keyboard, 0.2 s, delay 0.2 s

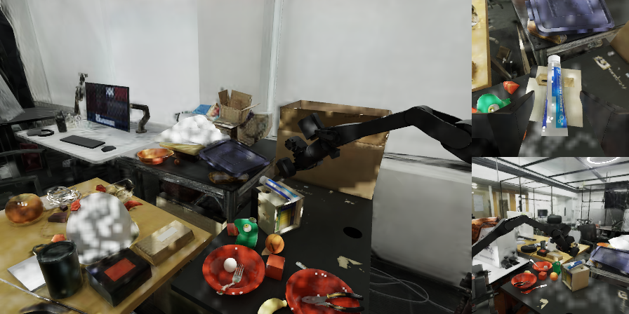R 193 352 774, -42 72 56, 79 -1 61, 61. Camera 593, 1 36 93, 100 -3 0

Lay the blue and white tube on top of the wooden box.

esc
